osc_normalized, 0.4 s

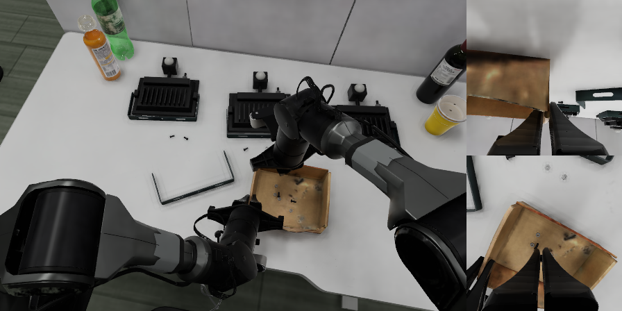R 312 -74 90, 4 0 -100, 47 -88 2, 2. L 240 -20 50, 73 -4 -68, -2 100 -8, 6. Camera 13 -28 705, 45 9 -89, 19 -98 0

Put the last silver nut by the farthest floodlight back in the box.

[-0.030, -0.076, -0.293, -0.009, 0.025, 0.005, 1.00, 0.000, 0.000, 0.000, 0.000, 0.000, 0.000, 0.93]
